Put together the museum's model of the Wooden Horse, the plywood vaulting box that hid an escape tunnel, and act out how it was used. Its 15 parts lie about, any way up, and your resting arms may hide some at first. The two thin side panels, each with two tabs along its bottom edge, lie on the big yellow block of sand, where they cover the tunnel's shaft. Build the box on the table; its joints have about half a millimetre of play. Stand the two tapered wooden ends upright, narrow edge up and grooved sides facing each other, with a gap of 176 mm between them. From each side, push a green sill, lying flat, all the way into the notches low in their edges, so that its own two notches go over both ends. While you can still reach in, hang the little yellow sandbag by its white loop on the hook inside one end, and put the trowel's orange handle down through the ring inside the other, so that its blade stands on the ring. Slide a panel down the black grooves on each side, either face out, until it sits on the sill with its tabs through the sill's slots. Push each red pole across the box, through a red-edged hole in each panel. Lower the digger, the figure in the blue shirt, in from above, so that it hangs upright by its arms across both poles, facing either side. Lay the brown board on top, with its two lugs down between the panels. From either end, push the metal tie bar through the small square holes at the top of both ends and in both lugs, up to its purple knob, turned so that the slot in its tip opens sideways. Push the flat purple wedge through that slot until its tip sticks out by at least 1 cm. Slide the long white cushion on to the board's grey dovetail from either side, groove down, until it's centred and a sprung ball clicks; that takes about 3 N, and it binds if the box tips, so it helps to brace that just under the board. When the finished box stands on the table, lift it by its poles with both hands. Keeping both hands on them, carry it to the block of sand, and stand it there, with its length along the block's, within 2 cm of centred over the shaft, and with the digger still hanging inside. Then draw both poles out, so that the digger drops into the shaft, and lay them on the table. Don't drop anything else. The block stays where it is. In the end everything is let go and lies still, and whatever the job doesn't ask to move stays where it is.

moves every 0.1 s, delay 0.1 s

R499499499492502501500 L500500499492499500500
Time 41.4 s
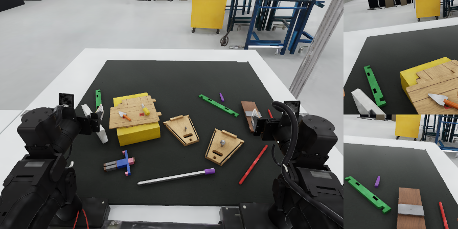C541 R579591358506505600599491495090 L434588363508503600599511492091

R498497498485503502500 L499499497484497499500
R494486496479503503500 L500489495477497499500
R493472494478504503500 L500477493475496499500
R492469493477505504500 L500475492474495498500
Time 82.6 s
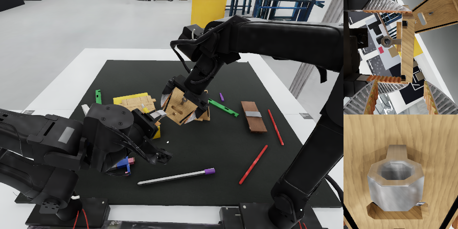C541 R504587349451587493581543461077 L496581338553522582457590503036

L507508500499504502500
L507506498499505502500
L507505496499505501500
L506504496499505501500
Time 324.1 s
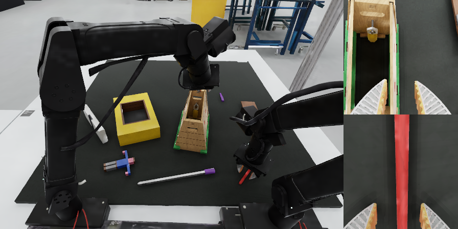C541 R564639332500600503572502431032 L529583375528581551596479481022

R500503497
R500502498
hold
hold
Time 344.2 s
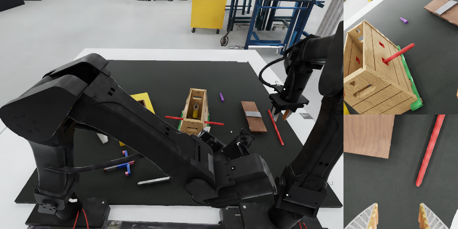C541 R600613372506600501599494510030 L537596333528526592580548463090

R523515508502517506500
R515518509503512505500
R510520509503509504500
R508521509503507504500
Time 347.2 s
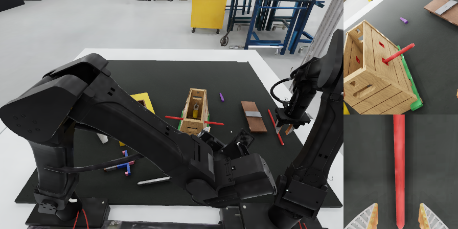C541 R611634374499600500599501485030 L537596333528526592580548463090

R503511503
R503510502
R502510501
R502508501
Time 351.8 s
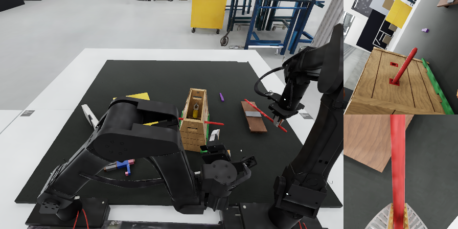C541 R602622374505600506589493546007 L542610343527501596548587485090

R486481507509468493494 L504500503501502498500
R485484507509468493494 L504500503500502498500
R485484507509468493494 L504501503
R485483508509468493494 L503501502
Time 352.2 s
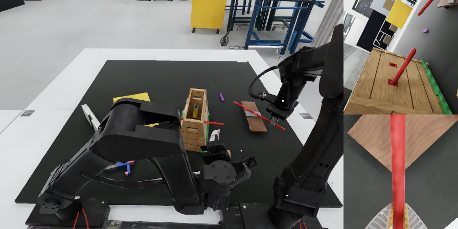C541 R598621374506599510572489568007 L542610344528501596549586485090

R485483508510468493494 L502501500
R484484508510468493494
R484484508510468494494
R483484509509469494494
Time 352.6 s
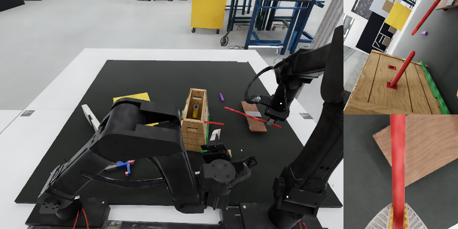C541 R594621374506599515550484585007 L543610344529501596548586485090

R482484509509471495494
R480484510508477496494
R479484510508483497494
R483485509508488498494
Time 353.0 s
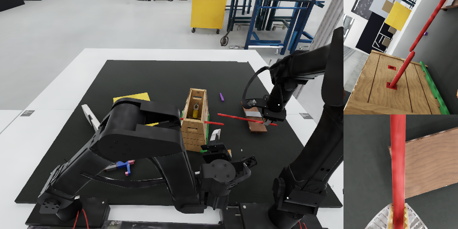C541 R590621374506598518528481594007 L543610344529501596548586485090

R485485508507492499494
R488485507506495500494
R487484507506496500494
R486484508506497500494
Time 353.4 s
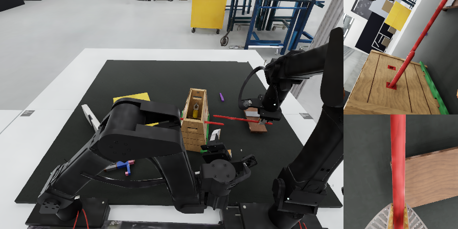C541 R587621375506598519522480595007 L543610344529501596549586485090

R489484509507498500494
R490484509507498500494
R490484510507499500494
R491484509506499500494
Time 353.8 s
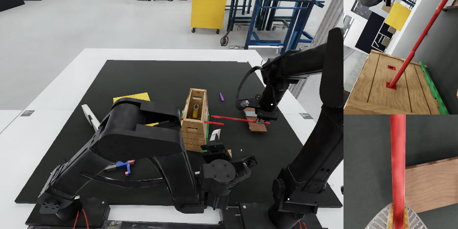C541 R584621376505598519520480596007 L543610344529501596549586485090

R493484509506499500494
R496484508506500500494
R496484509507500500494
R496484509507500500494
R496484509507499500494
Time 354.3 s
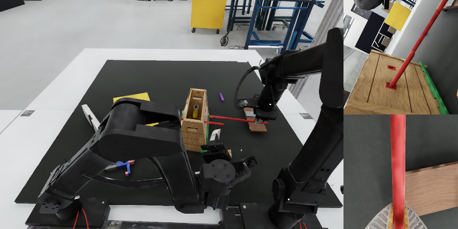C541 R583621376505598519520480596007 L543610344529501596549586485090

R497485508506499500494
R498486507505500500494
R499490506504500500494
R499494505
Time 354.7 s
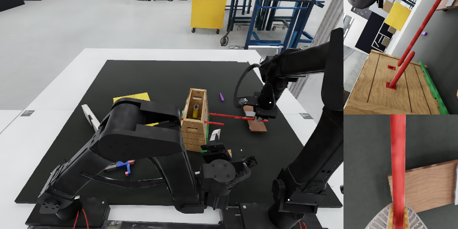C541 R583618377505597523520477595007 L543610344529501596549586485090

R499497502
R500499502
hold
hold
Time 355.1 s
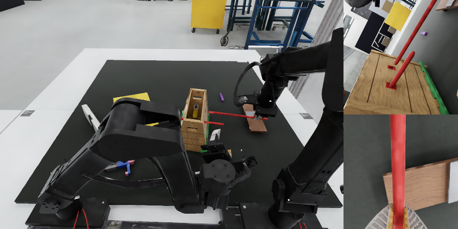C541 R582617378505597524520475595007 L543610344529501596549586485090

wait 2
R498500501
R497500503
R496500504
R495501504500499501494
R496503503
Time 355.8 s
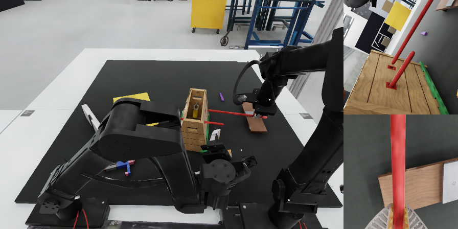C541 R582616379505596526519474595007 L543610344529501596549586485090

R496504501
R497505501
R497506500
R498506499
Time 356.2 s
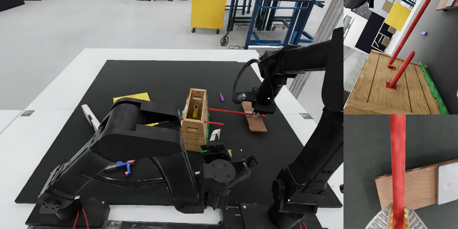C541 R581615380505596527519473594007 L543610344529501596549586485090

R498506499
R498506499
R499506499
R499506499
R500505499
R500504500
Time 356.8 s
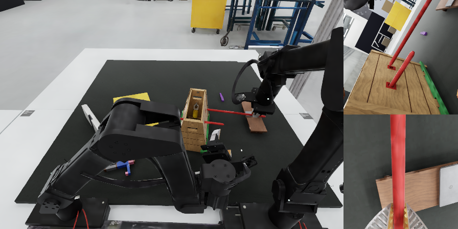C541 R581616380504597526519474595007 L543610344529501596549586485090

hold
hold
hold
hold
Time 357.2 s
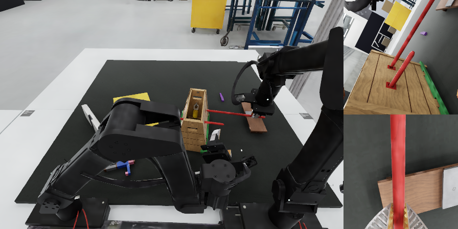C541 R580617380504597525519475595007 L543610344529501596549586485090

hold
R499500500
R498500500
R495500501
R493500501
R493500501
R494500501
R495500501
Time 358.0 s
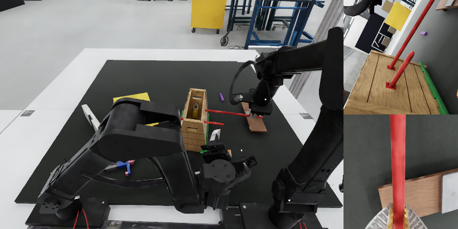C541 R579617380503597525519475595007 L543610344529501596549586485090

R495499502
R497499501
R498499501
hold
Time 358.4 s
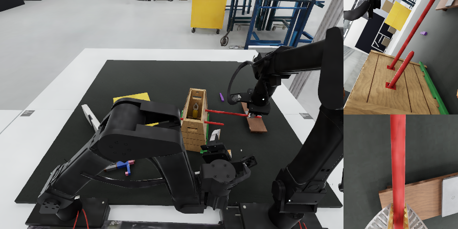C541 R577617380503597525519475595007 L543610344529501596549586485090

hold
R495499501500500498494
R490499502
R485499503
R485500503
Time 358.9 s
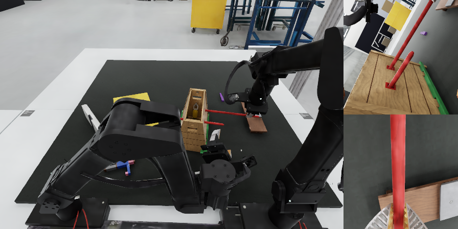C541 R575617381504597525518474595007 L543610344529501596549586485090

R485500502
R487500502499503499494
R491500501499503499494
R494501500499503499494
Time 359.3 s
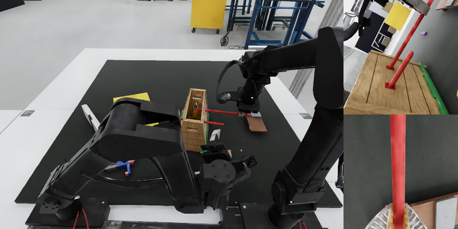C541 R568617383503597526517474595007 L543610344529501596549586485090

R496500500499502498494
R495500500
R495499501
R498499500
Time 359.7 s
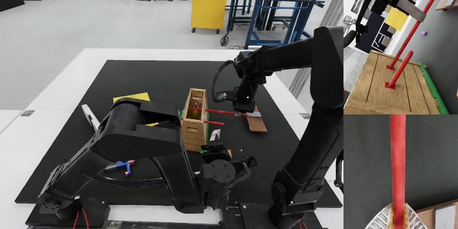C541 R565617383503597526518474595007 L543610344529501596549586485090

R499500500
R498500499
hold
hold
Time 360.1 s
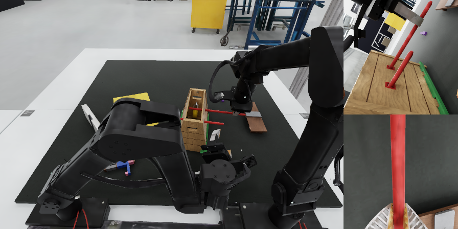C541 R563617384503597526518474595007 L543610344529501596549586485090

R504499499
R504499499
R504499499
R503500499
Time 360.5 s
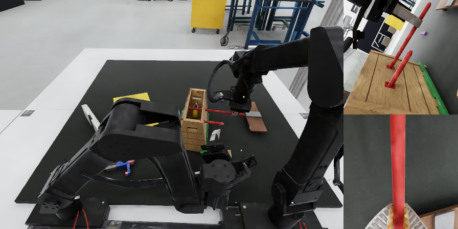C541 R563617384503597526518474595007 L543610344529501596549586485090

R503500499
R503500499
R503500499
R502501499
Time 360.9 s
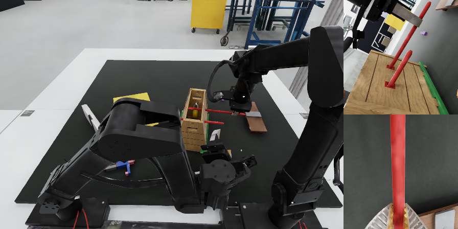C541 R563617384504597525518474595007 L543610344529501596549586485090

R502501500
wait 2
R498501500
R496501501
R492500501
R490500502
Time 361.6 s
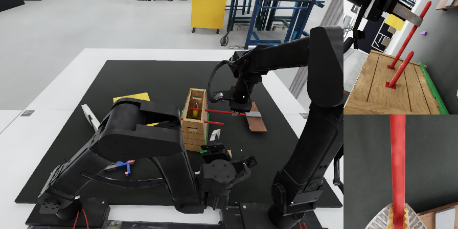C541 R563617383505597525519474595007 L543610344529501596549586485090

R490500502
R490500502
R489500502
R490500502
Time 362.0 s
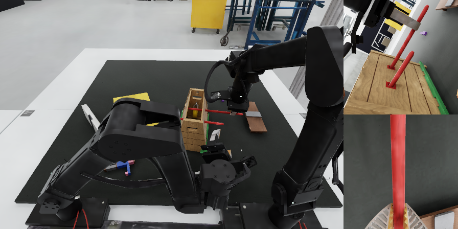C541 R561617384506597525518474595007 L543610344529501596549586485090

R490500502
R492500502
R493501502
R493501502
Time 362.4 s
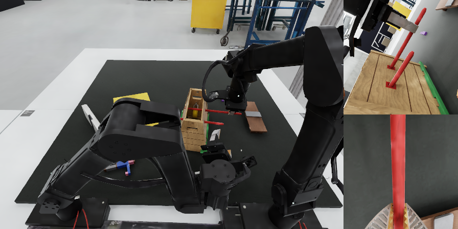C541 R560616384506597525519475595007 L543610344529501596549586485090

R493502501
R494502501
R494502501
R494502501
R494502501
R495501501
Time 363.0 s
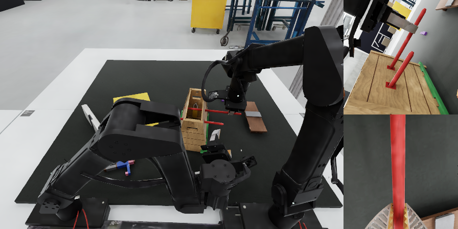C541 R559616384506597524519475595007 L543610344529501596549586485090

R496501501
R497501501
R498501501
R498501501
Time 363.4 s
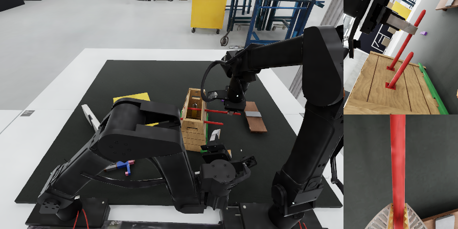C541 R559617384506597524519475595007 L543610344529501596549586485090

R498501501
hold
hold
hold
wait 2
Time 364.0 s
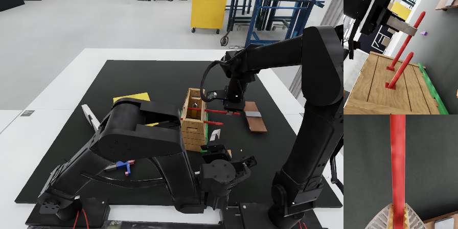C541 R558617384506597525519475595007 L543610344529501596549586485090

hold
R502499499
R502499498
R498499499499500500509
R494499500
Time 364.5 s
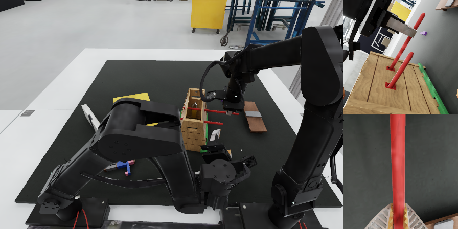C541 R557617385505597525519474595007 L543610344529501596549586485090

R488499501
R483499502
R482498502
R482498502
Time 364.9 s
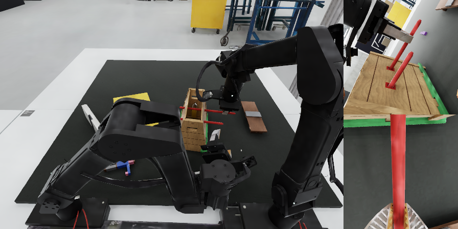C541 R553617386504597525517474595007 L543610344529501596549586485090

R484498502
R486498501
R491498499498503499500
R494498499498503499500
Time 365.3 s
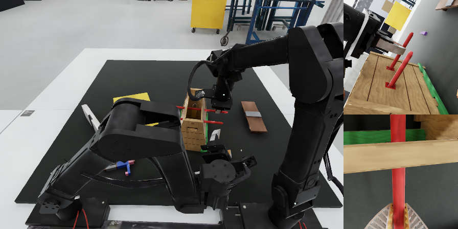C541 R547617388503597526516474595007 L543610344529501596549586485090

R495498499498503499500
R495498499498502499500
R495499499
R496498499
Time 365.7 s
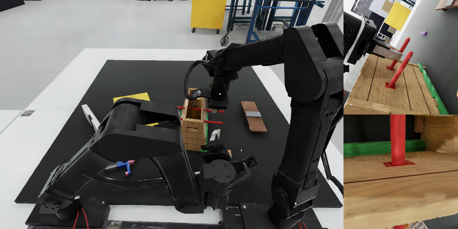C541 R544617388503597525516475596007 L543610344529501596549586485090

R496498499
R498498499
R500498499
R502498498
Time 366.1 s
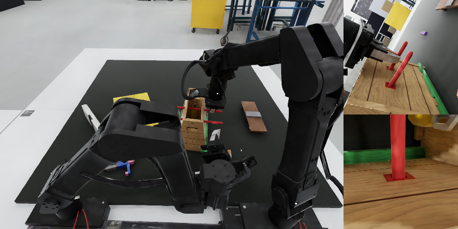C541 R542617388502597525515475596007 L543610344529501596549586485090

R502498498
R503498498
R503499498
R503499498
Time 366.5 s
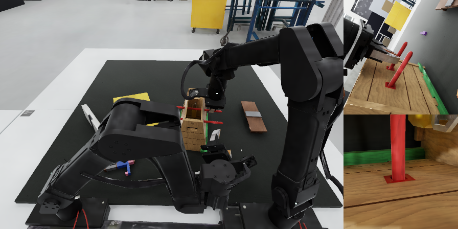C541 R542617388502597525516475596007 L543610344529501596549586485090

R502499498
R502499498
R502499499
R502499499
